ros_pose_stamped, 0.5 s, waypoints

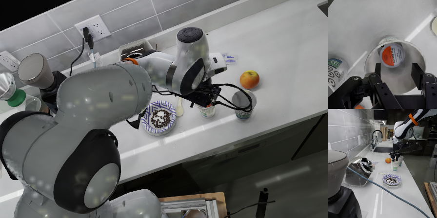R 430 -267 115, 1 0 -100, 56 83 0, 50. Camera -46 -298 925, 48 20 -85, -5 -97 -26
pose: {position: {x: 0.4296, y: -0.2672, z: 0.1154}, orientation: {x: 0.295, y: 0.956, z: 0.001, w: 0.004}}
gripper: {position: 0.0496}

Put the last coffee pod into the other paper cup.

pose: {position: {x: 0.4783, y: -0.2575, z: 0.1680}, orientation: {x: 0.275, y: 0.961, z: -0.003, w: 0.001}}
gripper: {position: 0.0662}
